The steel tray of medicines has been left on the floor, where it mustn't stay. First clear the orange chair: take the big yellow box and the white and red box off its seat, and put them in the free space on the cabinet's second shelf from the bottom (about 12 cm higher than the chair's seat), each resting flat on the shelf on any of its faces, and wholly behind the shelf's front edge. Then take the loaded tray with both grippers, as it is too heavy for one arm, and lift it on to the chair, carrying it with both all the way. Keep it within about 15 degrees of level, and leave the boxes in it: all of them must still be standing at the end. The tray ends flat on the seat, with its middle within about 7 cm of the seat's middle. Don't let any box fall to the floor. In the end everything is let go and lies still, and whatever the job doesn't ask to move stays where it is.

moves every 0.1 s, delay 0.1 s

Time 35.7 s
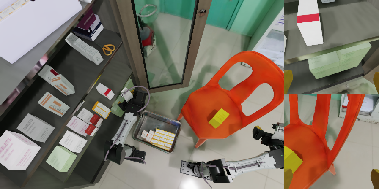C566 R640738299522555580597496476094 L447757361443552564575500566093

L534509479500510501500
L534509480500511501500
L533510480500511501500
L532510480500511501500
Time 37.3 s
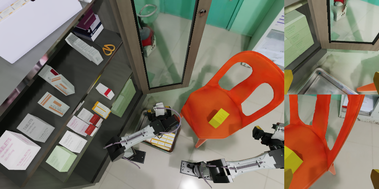C566 R640738299522555580597496476094 L501763340488551585599499514093

L539507486500514502500
L540506486500514502500
L541505486500515502500
L542506486500515502500
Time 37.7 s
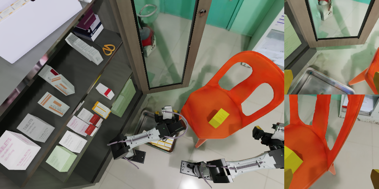C566 R640738299522555580597496476094 L514766335500550586600499501093

L542507485499516503500
L542507485499516503500
L542507484499516503500
L543507484499516503500
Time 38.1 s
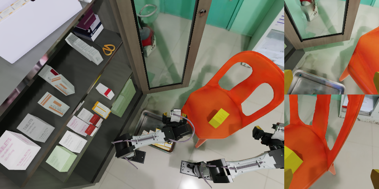C566 R640738299522555580597496476094 L527767331513550586599499486093

L543508484499516503500
L543508484499517503500
L543508483499517503500
L543508482500517503500
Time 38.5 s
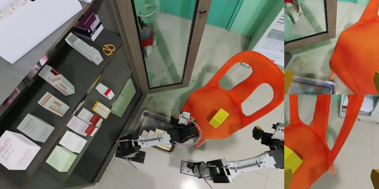C566 R640738299522555580597496476094 L541769326525550583596499472093

L543508482500517503500
L543508482500517503500
L543508482500518503500
L544508482500518503500
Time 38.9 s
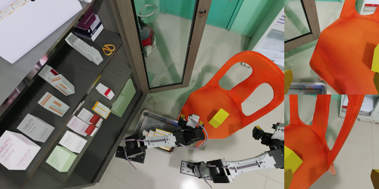C566 R640738299522555580597496476094 L554771322537549579591499458093

L544509481499518504500
L544509480499518503500
L531507484500514502500
L528506485500513502500
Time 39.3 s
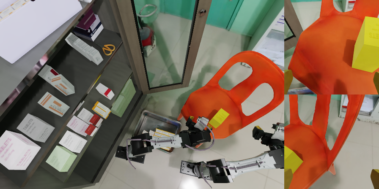C566 R640738299522555580597496476094 L567773317548550573584500445093

L528505486500512502500
L530505486500512501500
L522506488500510501500
L518505489500510502500
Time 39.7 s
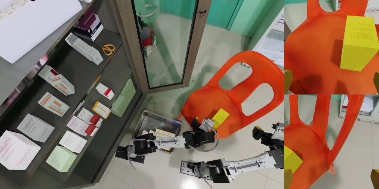C566 R640738299522555580597496476094 L574774314554550568579500438093

L517504490500509501500
L518503490500508500500
L516504490499508501500
L515504490499507501500
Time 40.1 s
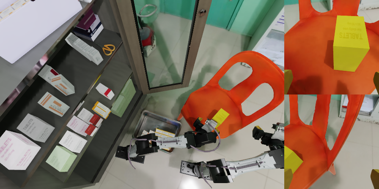C566 R640738299522555580597496476094 L578774313557550565575501434093

L514504490500507501500
L513504490500507501500
L513505490500507501500
L511504491500506501500
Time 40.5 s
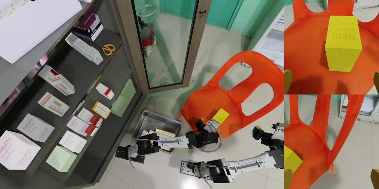C566 R640738299522555580597496476094 L581775312559550563573501432093

L508503492500505500500
L506502493500504500500
L505503494499504500500
L505503494499504501500
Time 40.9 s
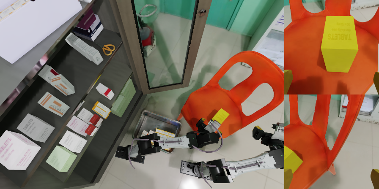C566 R640738299522555580597496476094 L582775312560550563572501431093

L505503494499504501500
L505503494500504500500
L504504495500503501500
L503505495500503501500
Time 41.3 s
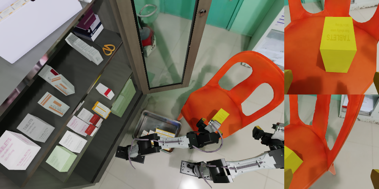C566 R640738299522555580597496476094 L583774311561550562572500430093

L503505495500503501500
L503505495500503501500
L503505495500503501500
L503505495500503501500
L503505495500503501500
L502506495499503501500
L501505497
L500504498
